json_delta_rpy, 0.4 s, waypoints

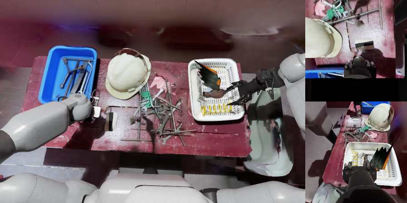R 429 -353 138, -11 43 -90, 99 15 -5, 62. L 361 292 31, 14 5 -99, -98 14 -13, 57. Camera 173 -12 972, 27 1 -96, 3 -100 0

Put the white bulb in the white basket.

{"right": {"position": {"x": 5.5, "y": 49.9, "z": -2.3}, "rotation": {"roll": 8.9, "pitch": 1.4, "yaw": -2.8}, "grip": 0.70}, "left": {"position": {"x": 0.5, "y": -28.4, "z": 30.1}, "rotation": {"roll": -3.0, "pitch": 0.5, "yaw": -0.1}, "grip": 0.19}}
